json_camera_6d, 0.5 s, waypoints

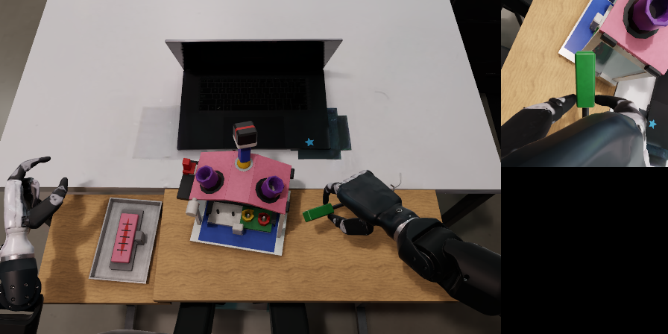R 146 81 786, -48 32 81, -32 -93 18, 20, tips 10 94 161, 10 138 176, -5 101 117, -19 108 113, -38 117 110. L -361 10 771, 69 -60 41, -58 -79 -19, 39, tips 10 100 159, 11 162 162, 26 112 111, 34 109 111, 57 108 108. Camera 880, 0 -47 -88
{"right": {"position": [0.146, 0.081, 0.786], "rotation": [-0.816, 0.170, -0.553, -0.317, -0.931, 0.183], "gripper": 0.020, "thumb": [0.010, 0.094, 0.161], "index": [0.010, 0.138, 0.176], "middle": [-0.005, 0.101, 0.117], "ring": [-0.019, 0.108, 0.113], "little": [-0.038, 0.117, 0.110]}, "left": {"position": [-0.361, 0.010, 0.771], "rotation": [-0.436, 0.110, 0.893, -0.582, -0.791, -0.186], "gripper": 0.039, "thumb": [0.010, 0.100, 0.159], "index": [0.011, 0.162, 0.162], "middle": [0.026, 0.112, 0.111], "ring": [0.034, 0.109, 0.111], "little": [0.057, 0.108, 0.108]}}

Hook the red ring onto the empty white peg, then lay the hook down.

{"right": {"position": [0.166, 0.127, 0.854], "rotation": [-0.924, 0.237, -0.300, -0.340, -0.867, 0.364], "gripper": 0.000, "thumb": [0.010, 0.094, 0.162], "index": [0.010, 0.138, 0.176], "middle": [-0.005, 0.101, 0.117], "ring": [-0.019, 0.108, 0.113], "little": [-0.038, 0.117, 0.110]}, "left": {"position": [-0.361, 0.010, 0.771], "rotation": [-0.437, 0.109, 0.893, -0.582, -0.791, -0.188], "gripper": 0.044, "thumb": [0.010, 0.100, 0.159], "index": [0.011, 0.161, 0.162], "middle": [0.026, 0.112, 0.111], "ring": [0.034, 0.109, 0.111], "little": [0.057, 0.108, 0.108]}}
